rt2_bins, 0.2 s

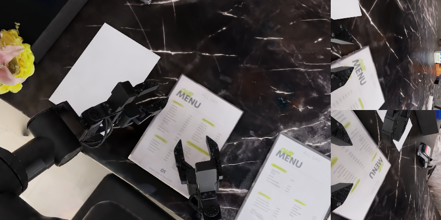R 344 42 57, 59 60 -55, 71 -70 0, 69. L 393 201 58, 78 -28 -56, -32 -95 2, 43. Camera 173 10 1172, 17 13 -98, 61 -79 0

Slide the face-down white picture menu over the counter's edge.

0 129 128 129 128 128 128 81 123 140 127 128 131 136 130
